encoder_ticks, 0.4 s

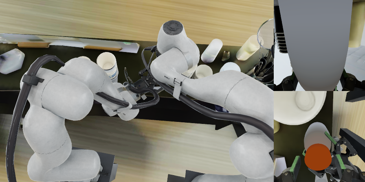R joints -14 19 49 -111 -17 122 128, 506 11 533, -2 0 -100, -99 -11 2, 75. L joints 13 25 -32 -147 -152 108 8, 513 3 469, 72 -69 -5, 69 73 0, 79. Camera 56 46 1539, 30 6 -95, 19 -98 0
1891,2265,2607,780,1859,3439,3508,75,2200,2331,1688,371,319,3279,2139,79

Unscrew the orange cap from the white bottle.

1889,2260,2606,761,1856,3461,3511,76,2203,2331,1685,372,319,3282,2139,39
